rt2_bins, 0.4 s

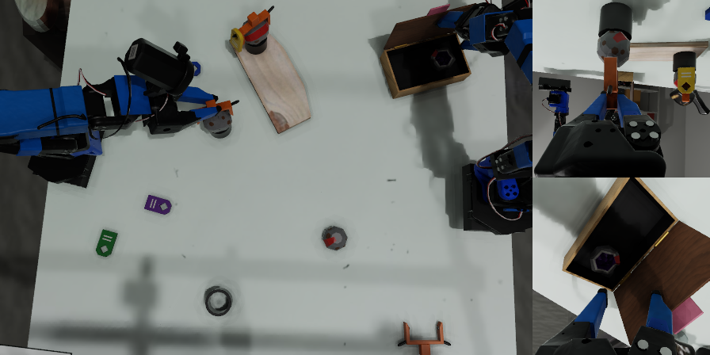R 236 -253 91, 32 8 -94, 46 86 23, 43. L 84 110 107, 29 -80 -52, 92 38 -7, 11. Camera -118 1 722, 16 2 -99, 12 -99 0

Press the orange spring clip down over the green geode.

0 121 124 118 123 150 126 156 128 128 128 127 128 128 255
